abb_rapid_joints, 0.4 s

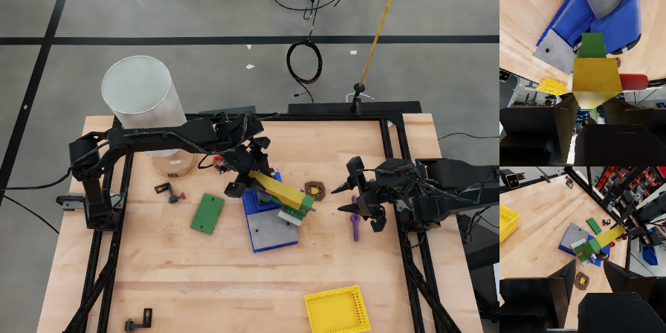R joints 1 45 40 -36 0 -39, 4 -197 213, 1 75 -66, 77 41 49, 40. L joints 20 108 83 -31 30 -144, 66 -14 173, -32 -63 -71, 90 -44 -1, 33. Camera -271 15 1049, 40 1 -92, 1 -100 -1
T_ROB_R: MoveAbsJ [0.6,44.7,39.9,-35.6,-0.1,-39.2], vmax, fine, tool0;
T_ROB_R: g_MoveTo 40.0;
T_ROB_L: MoveAbsJ [19.8,107.9,82.7,-31.0,29.8,-143.9], vmax, fine, tool0;
T_ROB_L: g_MoveTo 32.8;

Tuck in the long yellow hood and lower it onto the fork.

T_ROB_R: MoveAbsJ [1.3,46.9,41.4,-39.6,2.0,-41.1], vmax, fine, tool0;
T_ROB_R: g_MoveTo 25.5;
T_ROB_L: MoveAbsJ [19.7,107.8,82.3,-30.6,29.7,-144.0], vmax, fine, tool0;
T_ROB_L: g_MoveTo 46.1;
